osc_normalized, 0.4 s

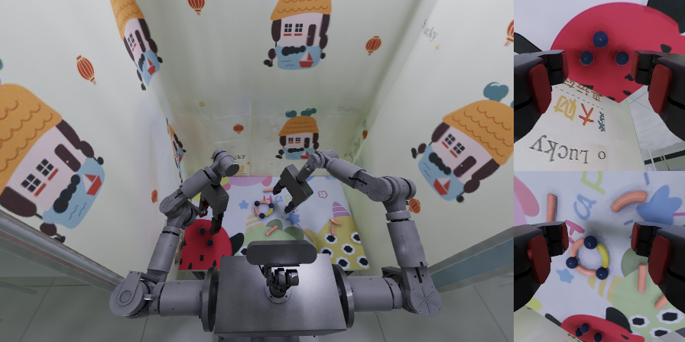R 545 -104 99, 19 18 -96, -83 -49 -26, 106. L 403 306 119, -18 24 -95, -83 -55 2, 106. Camera -124 56 1162, 65 -1 -76, -2 -100 0

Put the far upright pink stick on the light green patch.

[0.233, -0.134, -0.148, -0.345, -0.285, 0.581, -0.99, 0.000, 0.000, 0.000, 0.000, 0.000, 0.000, -1.00]
